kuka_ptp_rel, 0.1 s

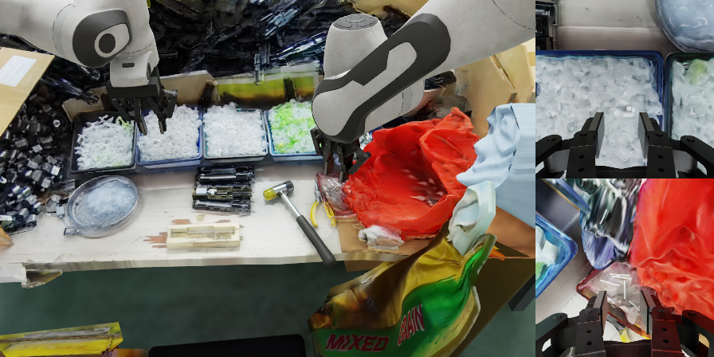R joints 26 27 2 -118 -1 145 33, 519 -197 59, -1 0 -100, -75 -66 1, 30. L joints -1 45 -29 -86 24 124 98, 648 185 106, -1 0 -100, 0 100 0, 30. Camera -124 -13 727, 69 -4 -72, -8 -100 -2

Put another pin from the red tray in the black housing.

R: PTP_REL {A1 0.11, A2 -0.01, A3 -0.10, A4 -0.02, A5 0.09, A6 0.01, A7 -0.08}
R: GRIP(30.1)
